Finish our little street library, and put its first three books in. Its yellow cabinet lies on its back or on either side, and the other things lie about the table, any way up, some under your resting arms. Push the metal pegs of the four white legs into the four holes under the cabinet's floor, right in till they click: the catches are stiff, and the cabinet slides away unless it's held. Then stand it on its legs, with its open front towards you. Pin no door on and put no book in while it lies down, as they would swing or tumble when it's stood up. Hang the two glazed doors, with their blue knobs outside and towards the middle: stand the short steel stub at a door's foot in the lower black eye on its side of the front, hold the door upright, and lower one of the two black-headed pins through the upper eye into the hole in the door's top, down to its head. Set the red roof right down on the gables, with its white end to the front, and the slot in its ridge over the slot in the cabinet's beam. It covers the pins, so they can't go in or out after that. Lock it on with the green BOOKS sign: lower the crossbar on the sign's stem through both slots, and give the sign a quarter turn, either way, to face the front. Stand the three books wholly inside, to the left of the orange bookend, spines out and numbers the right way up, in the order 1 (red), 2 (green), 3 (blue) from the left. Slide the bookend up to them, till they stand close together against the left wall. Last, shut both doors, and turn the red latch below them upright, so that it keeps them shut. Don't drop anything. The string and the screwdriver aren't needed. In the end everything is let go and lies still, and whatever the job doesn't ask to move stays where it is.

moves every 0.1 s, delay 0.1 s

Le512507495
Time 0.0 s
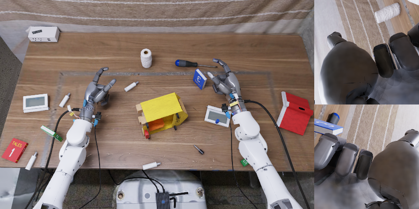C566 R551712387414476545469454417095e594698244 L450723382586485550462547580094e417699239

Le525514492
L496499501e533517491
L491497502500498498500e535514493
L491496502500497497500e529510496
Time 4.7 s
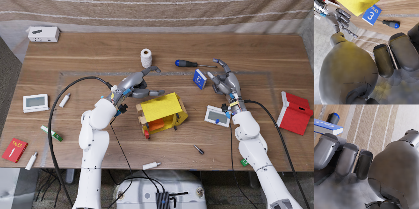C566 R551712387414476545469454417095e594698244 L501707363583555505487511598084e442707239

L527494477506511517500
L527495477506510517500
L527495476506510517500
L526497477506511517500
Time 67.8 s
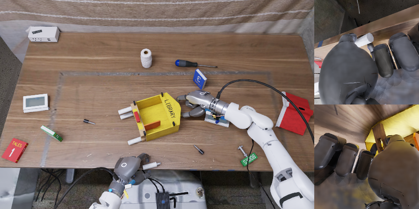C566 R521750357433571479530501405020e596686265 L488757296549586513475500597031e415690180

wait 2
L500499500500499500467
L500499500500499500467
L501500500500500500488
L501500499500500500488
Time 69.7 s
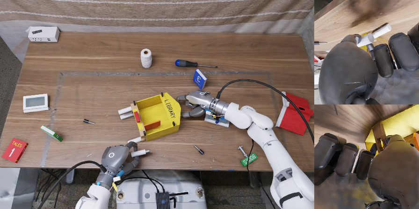C566 R521750357433571479530500405020e596686265 L475743309545585528470485594015e411687180

L484495515504499502490
L484495517504498502490
L483495517504498502490
L487495514504499501490
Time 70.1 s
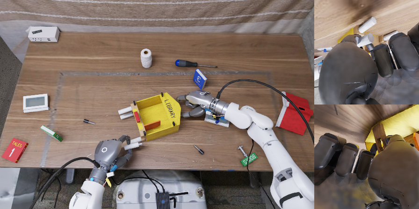C566 R521750357433571479530500405020e596686265 L468741314542584533468480593015e410688182

L491497510503499501490
L493499509
L494500509502499501490
L494500509
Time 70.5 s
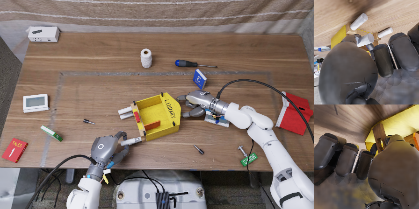C566 R521750357433571479530500405020e596686265 L466740317541584536467476591015e410688183

L496500508502500500490
L497500507502500500490
L498502506
L501505505
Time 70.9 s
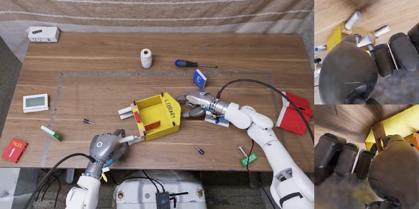C566 R521750357433571479530500405020e596686265 L464741320541583538467474591015e410689185

L502503503
L502501501
Le505502498
hold
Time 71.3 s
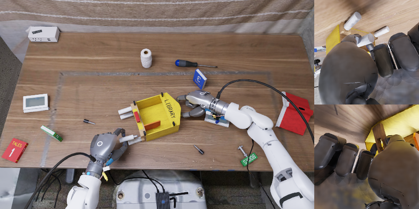C566 R521750357433571479530500405020e596686265 L465741320541583538467474591015e410690185

hold
L498502500
hold
hold
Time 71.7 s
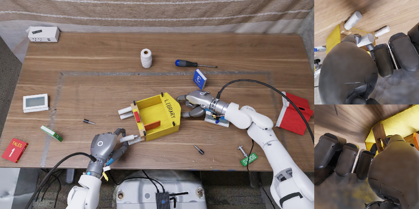C566 R521750357433571479530500405020e596686265 L465741320541583538467474591015e411690185

hold
hold
L505501500501499497490
L510502501502499495490
L513503501501499496490
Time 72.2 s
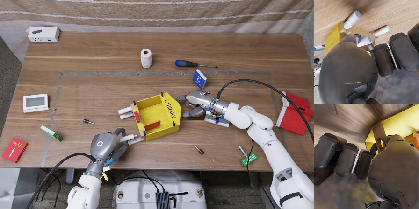C566 R521750357433571479530500405020e596686265 L466742321543581540466474590015e412691185

L512501503
L511499504
L512499503
L511500502
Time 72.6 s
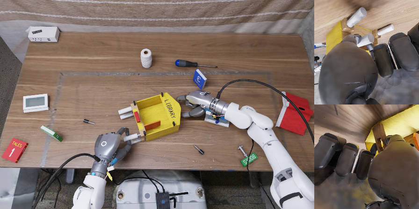C566 R521750357433571479530500405020e596686265 L469742322543580541464474590015e415693186

L509500501
L509500501
L510500502
L510500502
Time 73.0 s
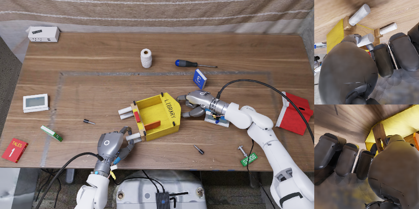C566 R521750357433571479530500405020e596686265 L472742323543580541464473590015e416694187

L508500501
R498500498 L507500499
R497500498 L506500498
R497500498 L506500498
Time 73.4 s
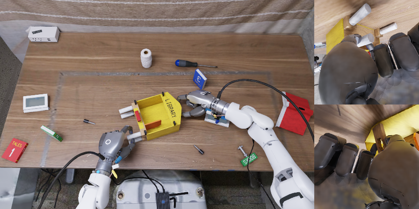C566 R521750358433571480529500404020e596686265 L472742324543580541464473589015e416695187

R497500498 L506500498
R497500498 L506500498
R497500498 L506500498
R497500498 L506500498
R497500498 L503500497500502499540
R497500498 L500500497500502499540
R497500498 L498500497500501500540
L491501499500499501539
R498488508503497495490 L486490494500499500530
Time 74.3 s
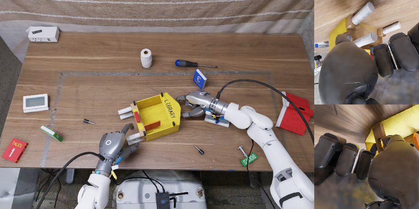C566 R520750357433571479530500405020e596685266 L473742322544580540465474590072e415693186

R496477516505493489490 L480479490500499500513
R495469522506491487490 L470480489499496501500
R496467524506492488490 L464486490498494502500
R497476518505496492490 L473493493498496501500
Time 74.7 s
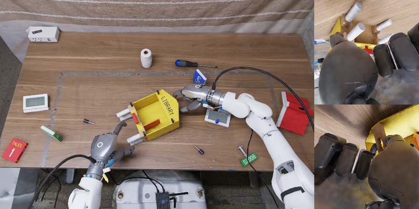C566 R518742362448582477541500409020e596681271 L463736318543581541461476589084e412689181

R495478515505497494490 L472497495498495501500
R495481512505495493490 L466500496497494501500
R495478515505495492490 L460500496497492501500
R493477514505495492490 L459500496497492502500
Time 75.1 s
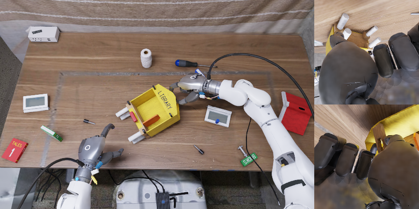C566 R516735366458588479547502412020e595677276 L452735316540582541455479587084e411684176

R491477513506495492490 L460501495497492501500
R490477512506495492490 L459501495497492501500
R494484509504497495490 L472501497498494501500
R494484508504497495490 L472500498498494501500e504498493
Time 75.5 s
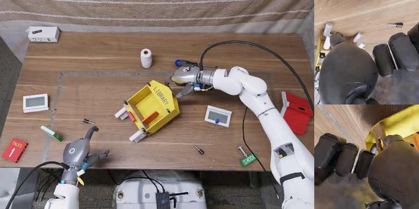C566 R512728369468593482554503416020e593673281 L438736314535584541447482583084e411681172

R492483508505496494490 L467500497497494501500
R488479509506494493490 L459500496497492501500
R493485508504497495490 L472499497498494501500
R493485506504497495490 L472500497498494501500
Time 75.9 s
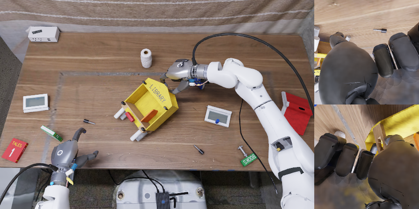C566 R508722370477596486560503420020e591670284 L427736312532586540440485579084e412680170

R491484505505496494490 L467499496497493501500
R487480506507494493490 L458498496497492501500
R492486505504497496490 L472498497498495501500
R492486504504497496490 L471498497498495501500
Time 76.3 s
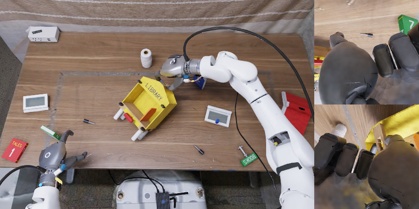C566 R504717371485598491565503424020e589667287 L416736310528587539434488574084e412679169

R490485503506496495490 L466498496497493501500
R485481503507494494490 L457497496497491502500e503501498
R491487503504497496490 L472498497498494501500e504502499
R491487502505497496490 L472497498498494501500
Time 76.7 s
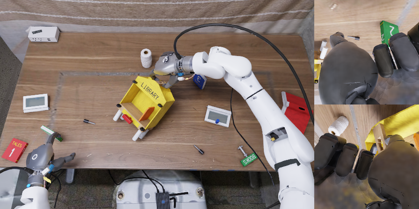C566 R500713371492600497570503429020e587664289 L404736308525589538428490569084e412678168

R489486501506496495490 L466497497498493501500
R486483500507495494490 L458496497498492501500
R491488501505497496490 L471498498498495501500
R491488500505497496490 L471498498498494501500
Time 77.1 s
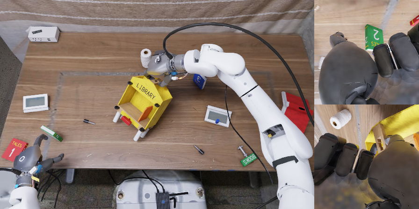C566 R496709370499600504574503433020e585663291 L393735306521591537423493563084e412678168

R489488498507496495490 L467499497497493501500
R485485496508494495490 L459499497497492501500
R491490498505497497490 L473498499499495501500
R492490498505497497490 L472499499499495501500
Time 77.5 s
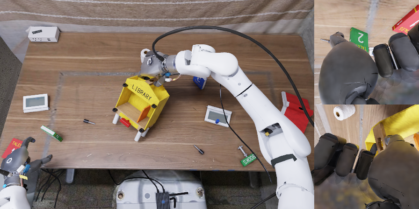C566 R491705368505599512579504439020e583662292 L381736305518592535418495557084e410679170

R489489496507496496490 L467502497497493501500
R486487494508494495490 L458502496497492501500
R491491497505497496490 L473499499498495501500
R492492496505497496490 L472501499498495501500
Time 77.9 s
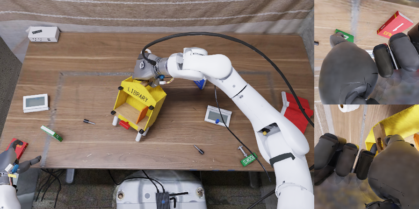C566 R487702365509597521583504444020e582661293 L370737303515593533414497550084e409679172

R490491494507496496490 L468503498498494501500e498506510
R487490491508494496490 L459504496497492501500e497507512
R492493495505497497490 L473501498498494501500
R493493493506497497490 L473502500499494501500
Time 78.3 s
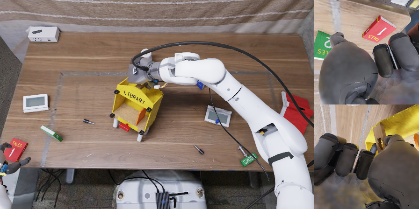C566 R483700362513595530587504450020e581661293 L359739301512595530410498543084e407681176

R490492490508495496490 L468505499498493501500
R488493487508494496490 L465507497497493501500
R487493484510493496490 L469507500498494501500
R486492480512492495490 L471510501498494501500
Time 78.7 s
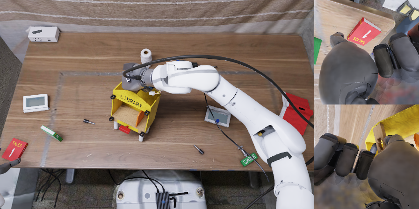C566 R479697357515589542590505458020e580662293 L348743300509596528407499536084e405682180

R486493475513491495490 L481511501498496500500
R488493474513491495490 L490510502
R490494474513491496490 L496505502
R492494475513491496490 L498501502
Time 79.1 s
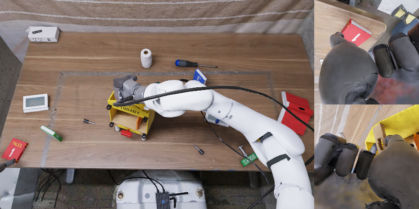C566 R474695347515579560595505471020e582664291 L343747300509596526405500533084e404683183

R500493482510491497490 L499498502
R506492490508492498490 L499498502
R518490506506493499490 L499498501
R524489515503493500490 L499498501
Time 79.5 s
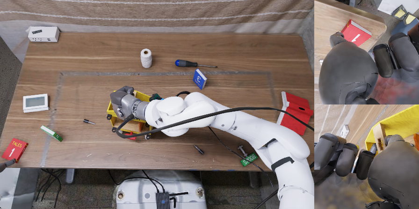C566 R476694341508571570599504485020e587664289 L343747300509596526405500533084e404683183

R531489525502494500490
R534491529502494500490
R524493522
R521495519501499500490
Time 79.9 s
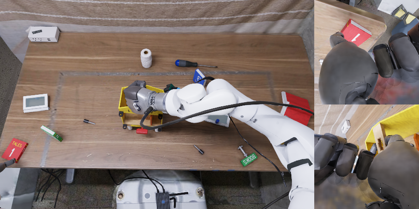C566 R486693349502571571600503494020e596660287 L342746300509596526405500533084e404683183

R519497517501497501490
R524498520501497501490
R516496515
R511496512501500501490
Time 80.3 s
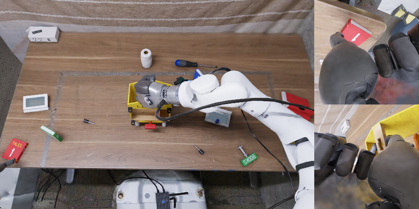C566 R492694353497571571600504500020e600657286 L342746300509596526405500533084e404683183

R510496512501499500490
R512497512
R511496511501500501490
R509496510501499501490
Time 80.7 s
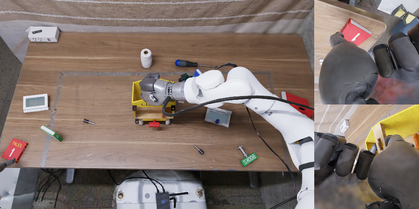C566 R495694355496571571600504502020e601656285 L342746300509596526405499533084e404683183

R507496509
R507495509
R507495509501500501490
R508496510
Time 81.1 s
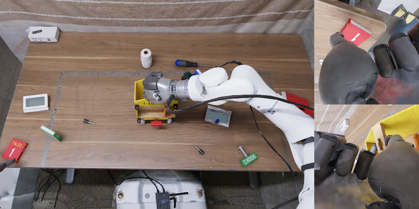C566 R497695356494571570600504504020e602656285 L342746300509596526405499533084e404683183

R506495508
R503494506
R502494505
R501494505
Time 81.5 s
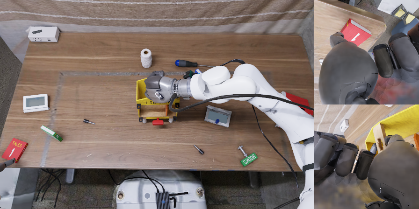C566 R498695357494571570600504504020e603655284 L342746300509596526405499533084e404683183

R501494505
R501494505
R501495504
R501497503
R501499502
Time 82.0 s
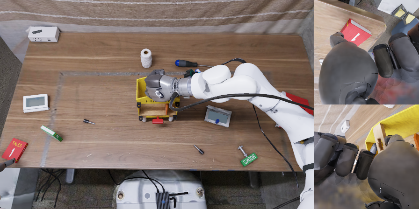C566 R498694358494570571600504504020e603655284 L342746300509596526405499533084e404683183

hold
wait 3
R500504500502499499490
R500507500503499499490
R499508497
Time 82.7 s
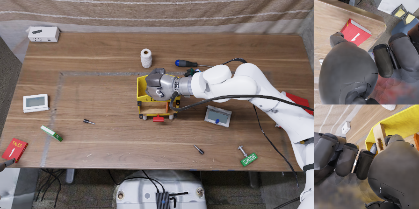C566 R499694360495568573600504504020e603655284 L342746300509596526405499533084e404683183

R497510495501499499490
R498509497
R499509496
R499508496
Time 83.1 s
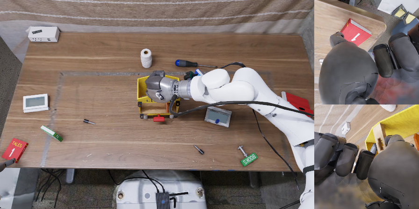C566 R499696359495567574600503504020e604657283 L342746300509596526405499533084e404683183

R499508497
R499507496
R499507496
R499507495
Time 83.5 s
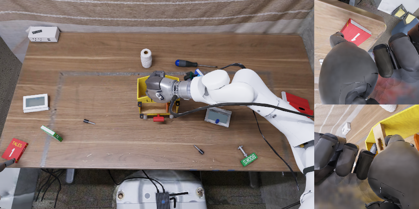C566 R499696359495566575600503504020e604657283 L342746300509596526405499533084e404683183

R499507495
R499507495
R499507495
R499506496
R499506496
R499506496500500499522
R499506496500500499522
R499506496499499499517
hold
R501498502
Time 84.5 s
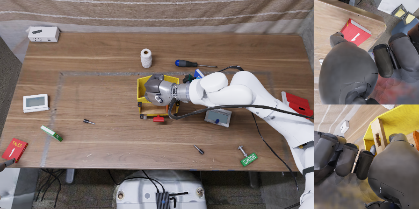C566 R498698358495567574600503505036e604658282 L342746300509596526405499533084e404683183

R501499502
hold
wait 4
L501509503
L503515505
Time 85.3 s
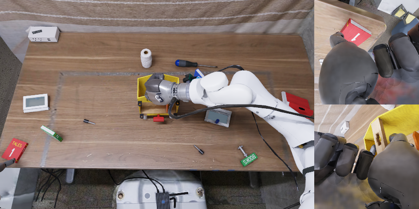C566 R498698358495567574600502505036e604658283 L342747301508596527405499532084e404683184

L505518505500501500500
L504513503
L503512501
L502511501
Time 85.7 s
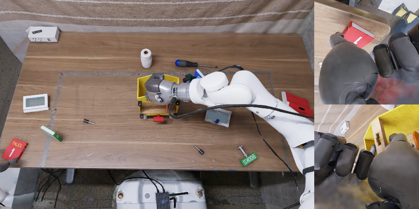C566 R498698358495567574600502505036e604658283 L343751302508596527406498533084e404685185

L503511502
L503510501
L503508501
L502508501
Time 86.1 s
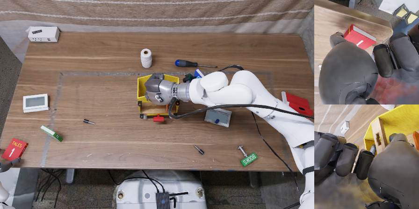C566 R498698358495567574600502505036e604658283 L343754303508596527406499533084e405686187

L501509501
L502507500
L502505499
L501502500
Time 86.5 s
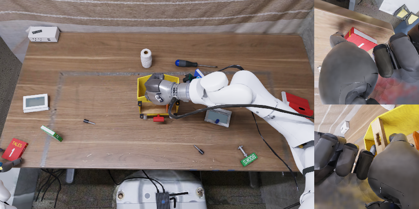C566 R498698358495567574600502505036e604658283 L344756303508596527406499533084e405687187

L501502500
L501502499
L501502499
L501502499
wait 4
L500500500500501500460
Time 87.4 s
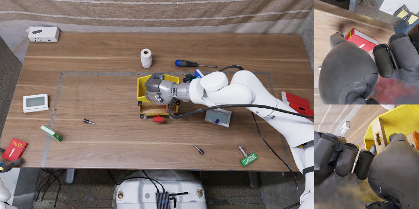C566 R498698358495567574600502505036e604658283 L344757303508596527406499533084e405687187

L500500500500501500460
L499500499500500500460
L499500499500500500460
L499500500500500500460
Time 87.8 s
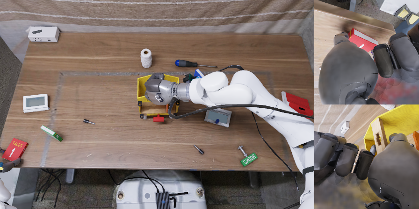C566 R498698358495567574600502505036e604657282 L344757303509596527406499534066e405686187

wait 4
R499489489 L505486500501501499490
R499477478 L511473501501501497490
R494466473502498502500 L522465504504503494490
R491461474503498502500 L531465506506505492490
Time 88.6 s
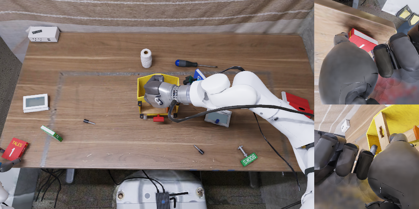C566 R497691351494567574600503505036e605656282 L348749304514595528407503535066e405685184

R489464477503497502500 L534471504506506492490
R489467481504497502500 L533476503506505493490
R490471483503498502500 L533480503505505492490
R492481489 L522487502503503495490
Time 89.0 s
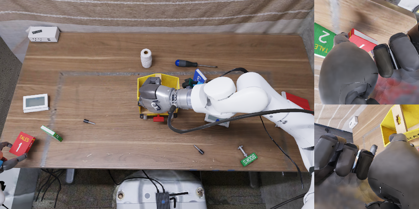C566 R493679342490565575599506509036e606653282 L362740305527590534410511543066e408684179

R492488490503499501500 L521486503504503495490
R490493485503498502500 L528483504505504493490
R487493479502497503500 L533481504505505492490
R492497486 L521486503504503495490
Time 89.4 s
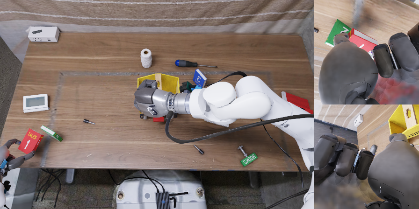C566 R490675337486562577599508511036e606653282 L372735307537585537414516548066e410684177

R493507486501499502500 L522487503504503495490
R491516483502499503500 L529485503505504493490
R489523476502497503500 L535482504506506492490
R493516482501498502500 L522488502504504495490
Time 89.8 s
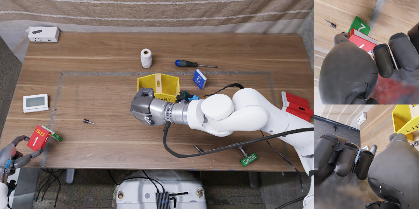C566 R487678332483558579599511513036e608658279 L383730309547579541418521554066e413685175

R493514480500499503500 L522490502503503495490
R492513478502499504500 L530489503505504492490e513508498
R490518471502498505500 L538487505506506491490e516509498
R493513478501498503500 L525491504504504494490
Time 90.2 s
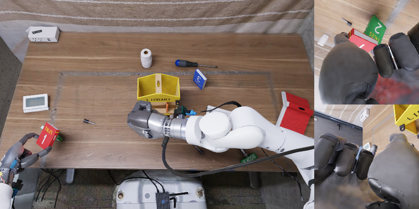C566 R484683325479555581598515515036e609664274 L393726309556571542423525559066e417687174

R494507479500499503500 L526492504504504494490
R493500480502500504500 L532492504505504492490
R492500476502499504500 L540491505506505490490
R495501482501499503500 L527494504504504493490
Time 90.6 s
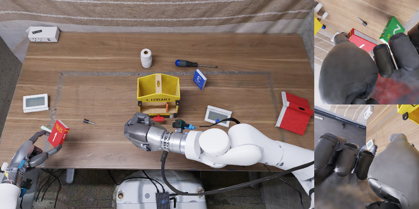C566 R482684317476552582597519517036e611668269 L404724311565563543429529565066e421689173

R497499488 L526494504505504494490
R498497490501500502500 L532492505506505492490
R497495489 L539492505506506490490
R498497491 L526495504504504494490
